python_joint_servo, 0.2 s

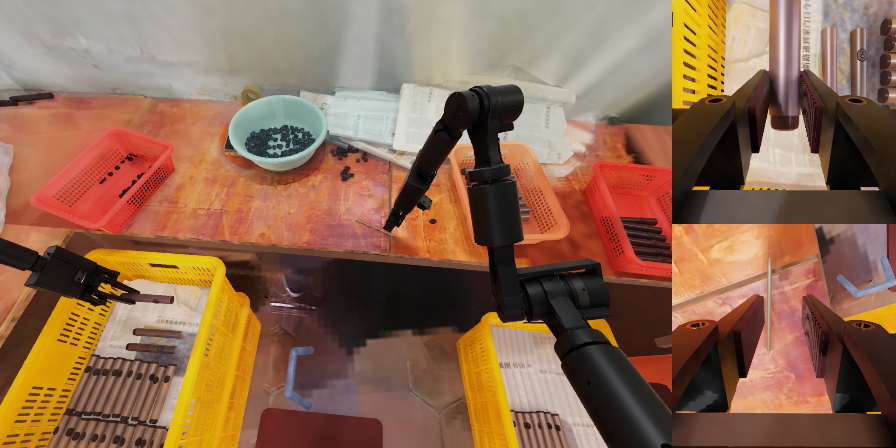R joints -23 77 98 -64 25 121 133, 596 -156 92, 6 14 -99, -94 33 -1, 28. L joints 79 58 -111 -90 -69 103 71, 394 538 -77, 1 -41 -91, -100 -2 0, 21. Camera 167 -51 751, 53 4 -85, 9 -100 0
right.servo_j([-0.403, 1.342, 1.716, -1.110, 0.442, 2.113, 2.315])
right.gripper.move(0.028)
left.servo_j([1.377, 1.005, -1.945, -1.576, -1.199, 1.804, 1.246])
left.gripper.move(0.021)

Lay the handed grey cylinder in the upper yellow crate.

right.servo_j([-0.410, 1.339, 1.725, -1.054, 0.427, 2.055, 2.322])
right.gripper.move(0.029)
left.servo_j([1.452, 1.091, -1.944, -1.530, -1.130, 1.719, 1.345])
left.gripper.move(0.000)
